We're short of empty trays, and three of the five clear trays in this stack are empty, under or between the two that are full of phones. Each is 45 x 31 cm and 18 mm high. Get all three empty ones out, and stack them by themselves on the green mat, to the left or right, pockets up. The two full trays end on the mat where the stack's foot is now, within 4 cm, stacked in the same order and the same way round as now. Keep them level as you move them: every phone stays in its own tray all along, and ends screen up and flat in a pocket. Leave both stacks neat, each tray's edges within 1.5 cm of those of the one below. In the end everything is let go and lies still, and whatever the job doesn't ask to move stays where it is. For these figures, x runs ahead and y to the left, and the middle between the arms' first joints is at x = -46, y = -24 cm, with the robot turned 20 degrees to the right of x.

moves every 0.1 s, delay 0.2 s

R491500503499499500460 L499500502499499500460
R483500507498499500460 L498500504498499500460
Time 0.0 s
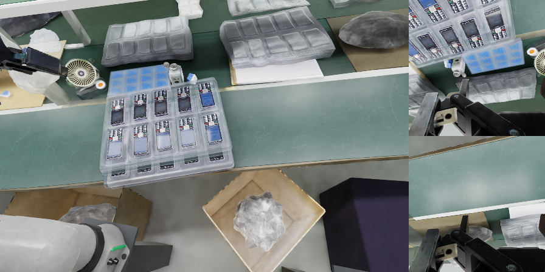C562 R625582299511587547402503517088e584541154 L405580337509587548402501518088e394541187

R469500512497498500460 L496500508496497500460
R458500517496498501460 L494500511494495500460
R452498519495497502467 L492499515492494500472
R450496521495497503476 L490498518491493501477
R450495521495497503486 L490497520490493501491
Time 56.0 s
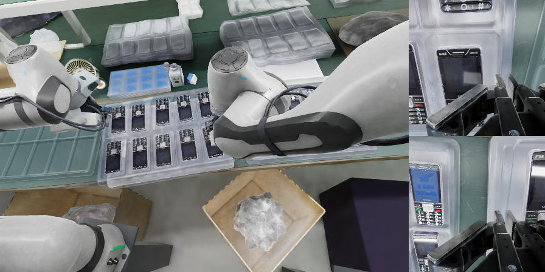C562 R504657334499600509401501485010e574529257 L393657348499600509401500486010e401514257

L498502502
L498503502
L499503502
L499503502
L499502502
L499501501
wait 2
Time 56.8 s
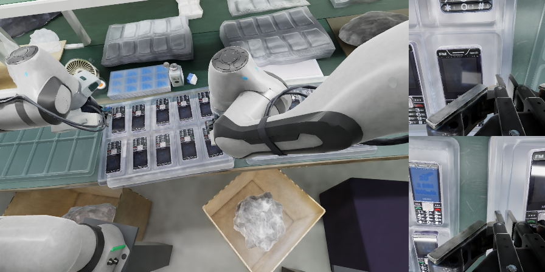C562 R503657334499600509401500485010e574529257 L393657349499600509401500486010e401514258

L499499501
hold
R508501504 L507499505
R516501507 L515499508
R529501512 L528500513
R539501515 L538500516
R546500516 L546500518
R549499515 L549500518
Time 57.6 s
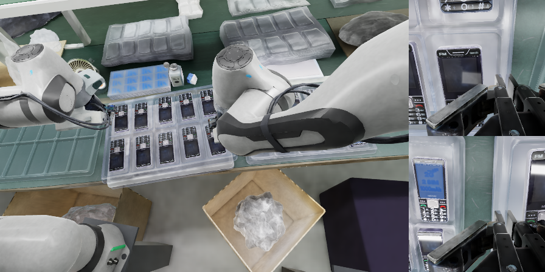C562 R508658338499600510401501486010e576529258 L398657352499600509401500485010e402515260

R549498512 L550500517
R548497509 L549499515
R547496506 L548499512
R547496503499500501490 L548498510
R547496501 L549497508498502501491
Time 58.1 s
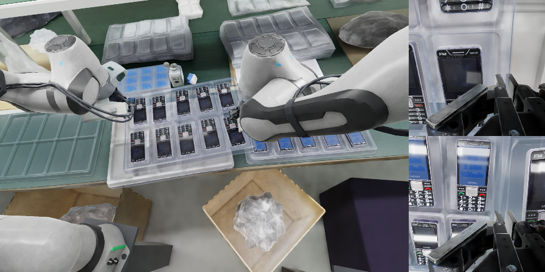C562 R526658345500600510401501486010e581528258 L415658359499599510401501485010e405516266

R547496499499501501490 L550497506
R548495496 L550497504
R547495494 L550498502
R547495493 L550498501499502500491
R547495492499501500490 L550498501
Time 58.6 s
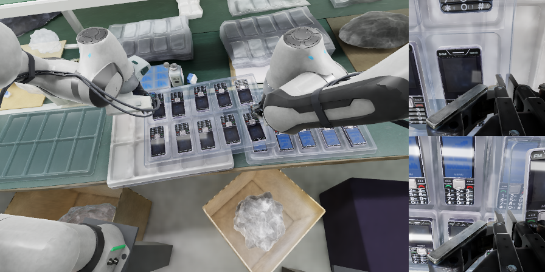C562 R543659348499600509401501488010e586526256 L433658363499600510401500486010e409518271

R547495492 L550498501
R547495492 L550497501498502501491
R547495493 L550497501
R547495493500500501490 L550497502
R546495493 L549497502499502501491
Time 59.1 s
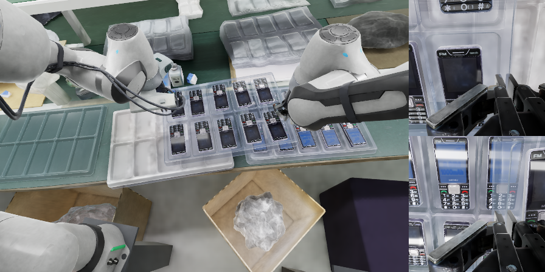C562 R561659348500600509401501489010e591524253 L451658364500600510401501488010e413520276

R546496493500500501490 L549497501
R545495493 L548498501
R545495494500500500490 L548498501499502502491
R545495494 L549498502
R546495494500500500490 L549497502499502502491
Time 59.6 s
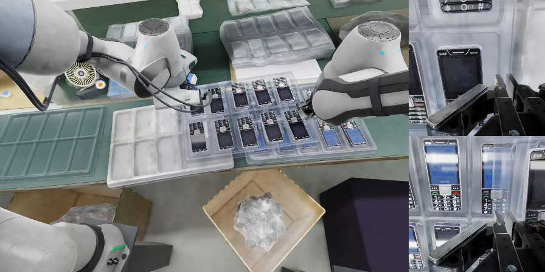C562 R579659347500600508400501491010e595522251 L469658366501600510401502490010e418523281

R546495494 L549497502498502502491
R546495494500500501490 L549497502499502502491
R545495494 L548497502499502502491
R545495495501500501490 L548497502
R545495495 L548497502
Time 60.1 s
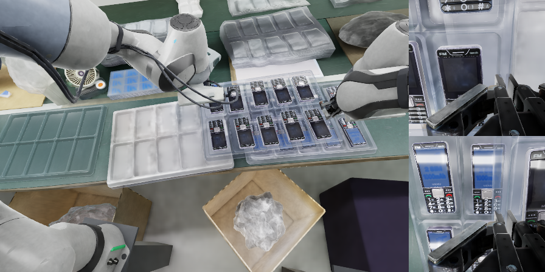C562 R595659347500600508400501493010e599522250 L485658367501600510400502492010e424526286

R545495495 L548497502499501502491
R545495495500500500490 L548498502499501503491
R545495496 L548498502499501503491
R546496497 L548499503499501503491
R546498499500499501490 L548500503499501503491
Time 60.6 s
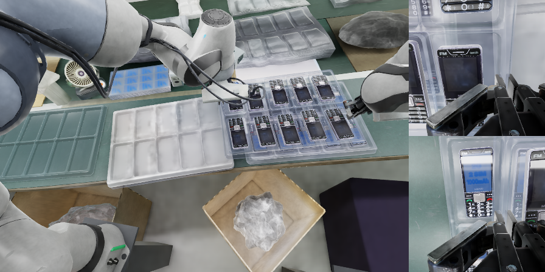C562 R612659346500600508400501495010e603522249 L503658369502600509400502493010e431532290

R539507501 L541508503
R531515502 L533515502
R522519504 L523519502500500503491
R512523506 L512520501500500503491
R506522507 L506517501500500503491
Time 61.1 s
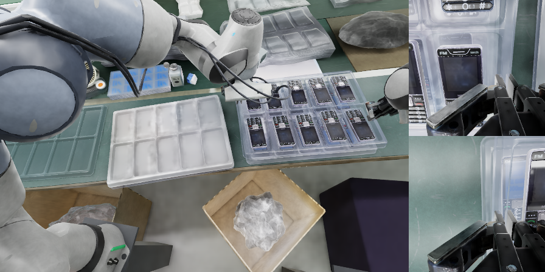C562 R628661344501600509400502497010e606523250 L520662370502600509400502495010e439540295

R503519508 L502513500
R502515508 L502510500
R503511508 L502506499
R503510507 L502505499
R503509507 L503505499
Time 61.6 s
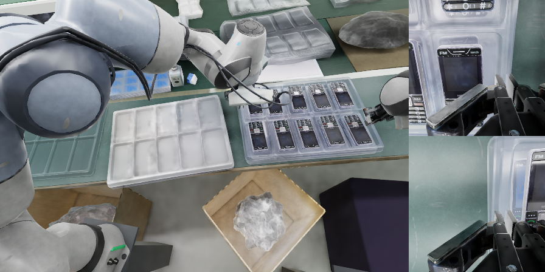C562 R629668344500600508400501496010e609526254 L521669370501600507400501495010e441545299

R503510506 L503505499
R503509506 L503504498
R503507506 L503502498
R503505505 L503502498
R502504505 L502501498
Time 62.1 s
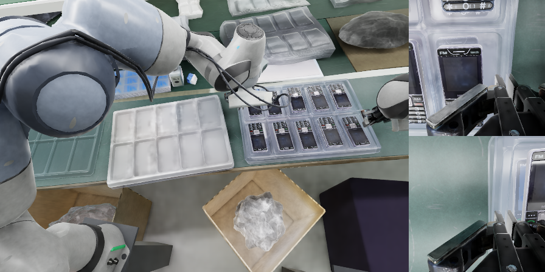C562 R629670345500600509400500496010e610527256 L521671370501600507400501495010e442546299

R502503505 L502501498
R502503504 L502501498
R501503503 L502501498
R501501501 L502501498
L502501498
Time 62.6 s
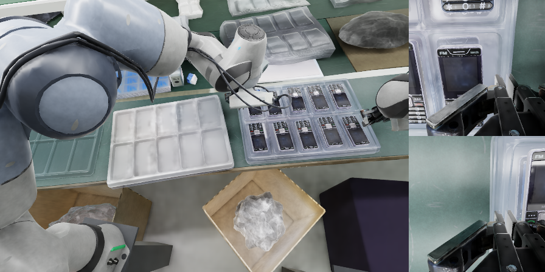C562 R630671346500600509400500495010e610528257 L521671370500600508400500495010e443546299

L501501498
L501501498
L501501498
L501501498
L501501498
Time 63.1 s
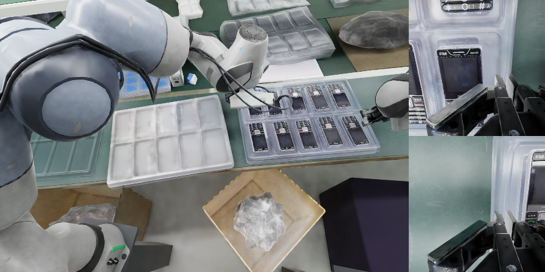C562 R630672346500600509400500494010e610528258 L521671371500600509400500495010e443546298

R500499499500501500514 L501501498500500500515
R500499499500501500514 L501501498500500500515
R500499499500501500514 L501501498500500500515
R499499498500501500507
R497501496
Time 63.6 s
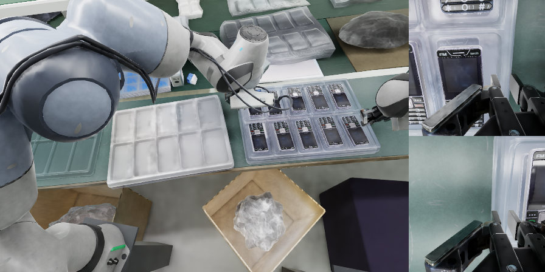C562 R631671347500600509400501494024e610528258 L522671370499600509400500495025e444546298

R495502496
R495501496
R495501496
R496501497
R496501497
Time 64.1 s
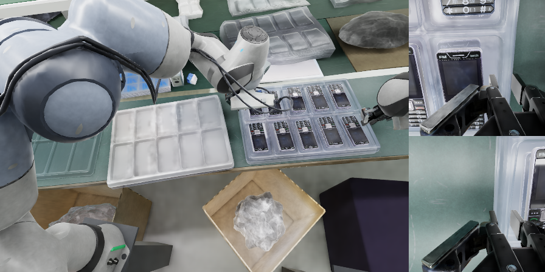C562 R631671346500600509400500494024e611528258 L522672370499600509400500495025e444546298

R497500498
R498493500 L499490500
R499486501 L499480500
R499475501 L494468498
R499467499 L488457495
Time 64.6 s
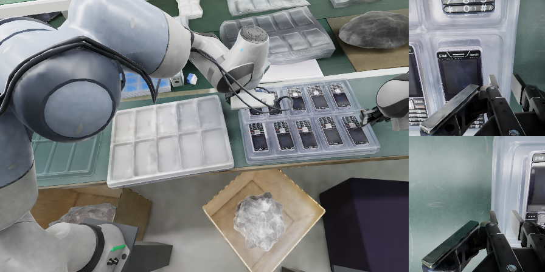C562 R630671346500600509400500494024e610527256 L522671371500600509400500495025e443545297

R499467499 L472462488497499501514
R500470498 L458470481496499501514
R500481498 L447483475495499501513
R500491498 L441492470494499500500
L442495469494500499500
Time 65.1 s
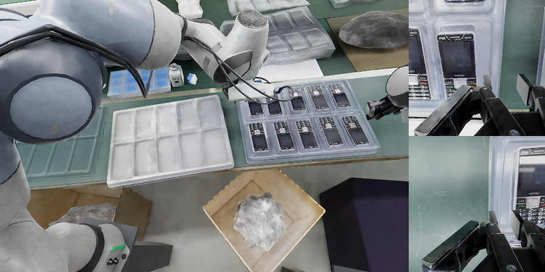C562 R630659346500600509400501495024e608524251 L516661372498599511400499492039e439540294

R501502500 L444495469495500498500
R501503500 L445494469495501498500
R502502501 L446493469495501498500
R502502502 L446493470496500498500
R502502502 L446493470496500498500
